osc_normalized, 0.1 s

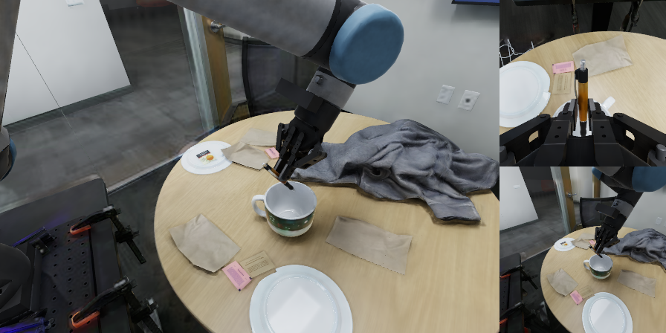R 559 -98 182, -57 2 -82, 3 100 1, 13. Camera 316 -423 524, 35 69 -63, 86 -51 -8

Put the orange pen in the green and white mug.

[-0.003, 0.000, -0.036, 0.000, 0.000, 0.000, 1.00]
